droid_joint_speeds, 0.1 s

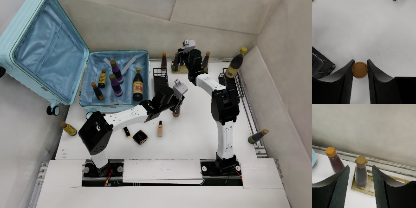R joints 16 128 99 23 0 -1, 640 -126 201, 96 27 -9, 28 -96 1, 41. L joints -52 101 70 5 0 0, 320 -98 162, 56 -71 -43, -78 -62 0, 23. Camera -151 26 953, 50 0 -87, -1 -100 -1

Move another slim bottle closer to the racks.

[0.00, 0.00, 0.00, 0.00, 0.00, 0.00, 0.57, 0.00, 0.01, -0.01, 0.02, 0.00, 0.00, 1.00]
